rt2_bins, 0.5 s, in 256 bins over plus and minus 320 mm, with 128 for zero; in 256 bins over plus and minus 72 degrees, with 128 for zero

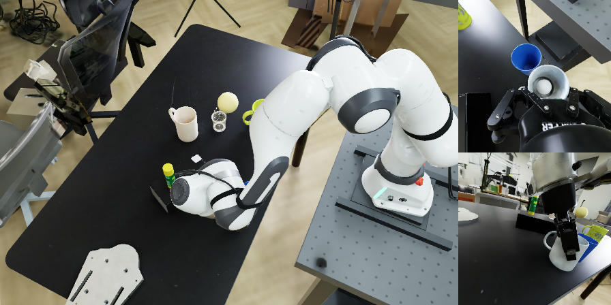R 387 284 47, -33 -42 -84, -79 62 0, 77. Camera 203 752 1156, 24 -50 -83, -90 -44 0

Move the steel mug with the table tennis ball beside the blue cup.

0 128 139 139 131 127 129 149
